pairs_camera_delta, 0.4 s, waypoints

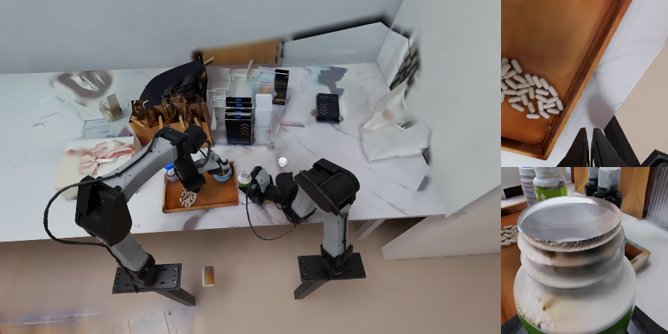R -19 61 977, -84 -27 47, 50 -72 47, 48. L -181 73 885, 10 60 80, 56 63 -54, 6. Camera 923, 0 -54 -84

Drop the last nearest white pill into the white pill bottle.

R: position x=+0 y=-1 z=+0 rotation rx=+0.2 ry=+0.2 rz=+0.3 grip=-10 | L: position x=-45 y=+45 z=+61 rotation rx=+3.6 ry=-4.0 rz=+4.2 grip=-6
